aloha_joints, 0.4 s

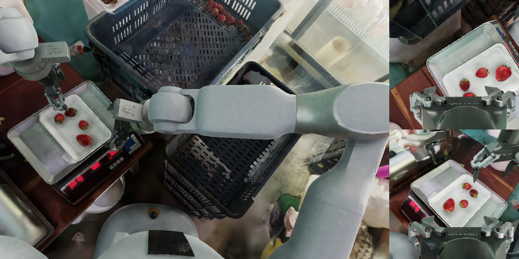R joints -137 -78 94 107 91 -28 -4, 361 198 273, 7 60 -80, 99 5 13, 101. L joints 106 54 -34 -98 -73 19 41, 460 337 236, 7 -8 -99, -95 -31 -4, 101. Camera 140 45 989, 33 -15 -93, 8 -98 19
[1.849, 0.946, -0.585, -1.709, -1.266, 0.334, 0.712, 0.99, -2.396, -1.365, 1.633, 1.865, 1.595, -0.482, -0.063, 0.99]

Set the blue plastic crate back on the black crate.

[1.732, 0.925, -0.599, -1.671, -1.292, 0.345, 0.791, 1.00, -2.080, -1.308, 1.586, 1.819, 1.406, -0.476, -0.488, 1.00]
